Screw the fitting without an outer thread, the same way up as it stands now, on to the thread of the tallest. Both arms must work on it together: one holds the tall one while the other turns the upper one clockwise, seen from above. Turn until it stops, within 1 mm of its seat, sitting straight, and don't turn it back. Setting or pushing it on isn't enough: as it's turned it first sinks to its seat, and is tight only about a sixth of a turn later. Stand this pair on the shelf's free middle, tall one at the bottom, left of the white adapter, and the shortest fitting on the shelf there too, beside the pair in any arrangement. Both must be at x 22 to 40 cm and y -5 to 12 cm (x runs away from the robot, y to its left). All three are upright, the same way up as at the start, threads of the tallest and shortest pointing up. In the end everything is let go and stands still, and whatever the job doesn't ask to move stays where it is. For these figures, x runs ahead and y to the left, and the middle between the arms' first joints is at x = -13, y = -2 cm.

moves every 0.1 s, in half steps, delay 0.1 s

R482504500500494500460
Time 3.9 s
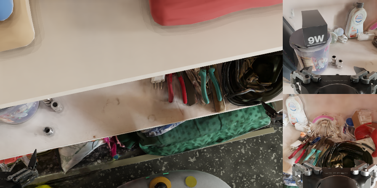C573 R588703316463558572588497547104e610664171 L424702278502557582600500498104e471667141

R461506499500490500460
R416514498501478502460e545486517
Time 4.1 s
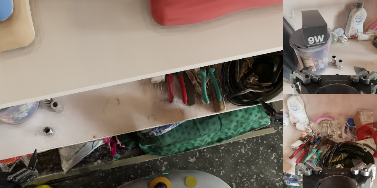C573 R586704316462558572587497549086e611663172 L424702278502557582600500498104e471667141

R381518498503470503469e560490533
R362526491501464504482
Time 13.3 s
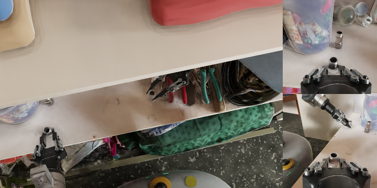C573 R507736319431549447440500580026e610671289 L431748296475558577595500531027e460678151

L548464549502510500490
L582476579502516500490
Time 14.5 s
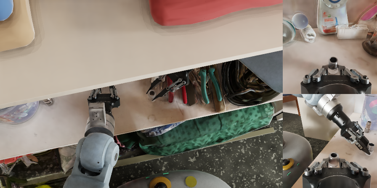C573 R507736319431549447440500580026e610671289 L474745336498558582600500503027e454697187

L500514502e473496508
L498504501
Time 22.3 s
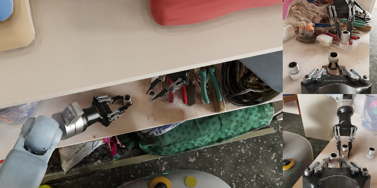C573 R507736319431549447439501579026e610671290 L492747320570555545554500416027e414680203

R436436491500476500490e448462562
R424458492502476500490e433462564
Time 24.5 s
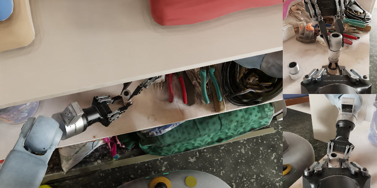C573 R489729316443549435425500566026e592660306 L492747320570555545554500416027e414680203

R500510500
R500510502498506500490e506484508
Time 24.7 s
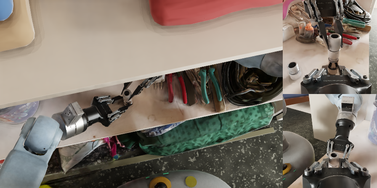C573 R489729317443550435425500566026e592659306 L493747320571555545554500416027e414680203

R500510502498512500490e521480505
R501506502500524500490
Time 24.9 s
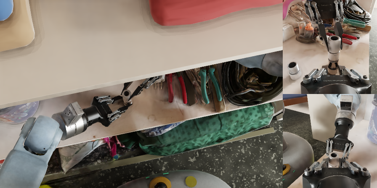C573 R489730317441549436427500568026e594658306 L492747320570555545554500416027e414680203

R500506500500534500490
R500506498500540500490
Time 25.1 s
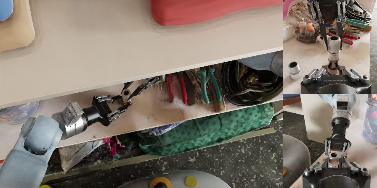C573 R489730317437549440431500573026e597657306 L492747320570555545554500416027e414680203

R500506498500540498490
R500506498500542498490
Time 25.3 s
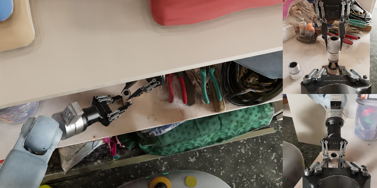C573 R488731317429549450443500582026e606657302 L492747320570555545554500416027e414680203

R502504499500542500490
R503504497500542500490
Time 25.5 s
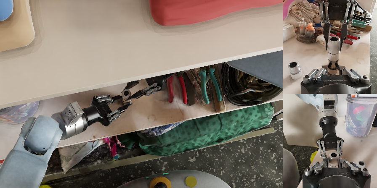C573 R488731318422549461456500590026e614658298 L492747320570555545554500416027e414680203

R503504497500542500490
R500504498500542500490e549516442
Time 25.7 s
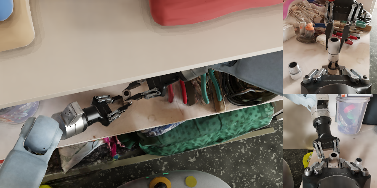C573 R488731318416549477474500596026e622658292 L492747320570555545554500416027e414680203

R500504498498542500490e543520440
R500502498498542500490
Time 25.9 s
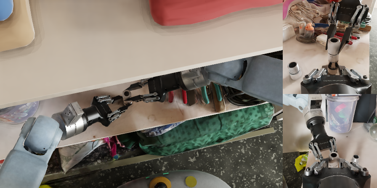C573 R488732319414549490489500599026e627659286 L492747320570555545554500416027e414680203

R500502498500542500490
R503502497500540500490
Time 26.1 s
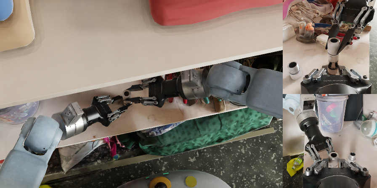C573 R488732319413549504504500600026e631661281 L492747320570555545554500416027e414680203

R503502497498542500490
R503504497498542500490
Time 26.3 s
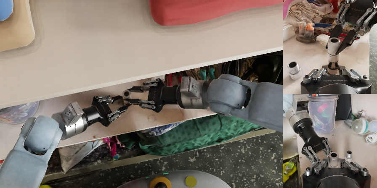C573 R488732319414549513515499599026e632662278 L492747320570555545554500416027e414680203

R501504496498542500490
R500504498498542500490e489550444
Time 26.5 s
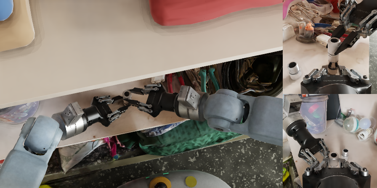C573 R488732320417549527530500595026e633664274 L492747320570555545554500416027e414680203

R500504498498542500490e482556440
R503504497500542502490
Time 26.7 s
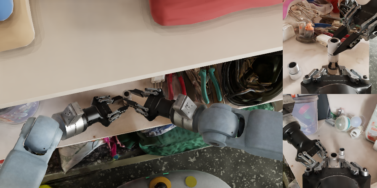C573 R489732320424550542548500588026e631671267 L492747320570555545554500416027e414680203

R503504497500542502490
R501504496498538500490
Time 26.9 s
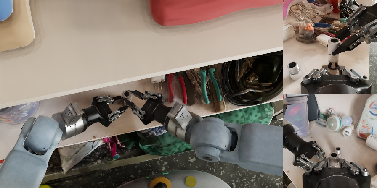C573 R489732320431549553561500579026e628676262 L492747320570555545554500416027e414680203

R501504496498532500490
R501504496498522500490
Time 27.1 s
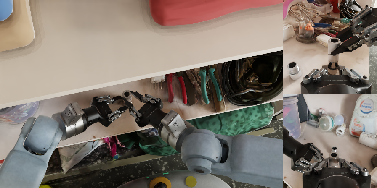C573 R489732321439549562571500570026e624681258 L492747320570555545554500416027e414680203

R499504496498514500490e478524470
R499504498498506500490e489514479
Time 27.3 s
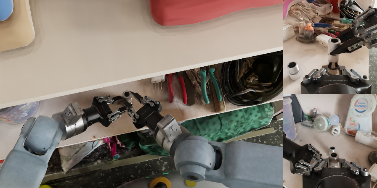C573 R489732321443549566576500565026e621684255 L492747320571555545554500416027e414680203

R499504496
R499504496
